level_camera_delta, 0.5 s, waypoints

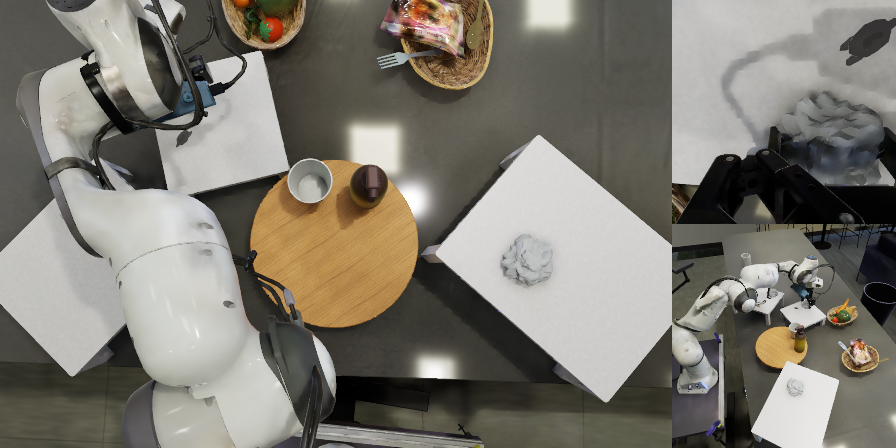R -289 816 300, 0 100 0, -95 0 -32, 75. Camera 899, -1 100 8, 100 1 0

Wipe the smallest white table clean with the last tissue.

R486508414499502500460
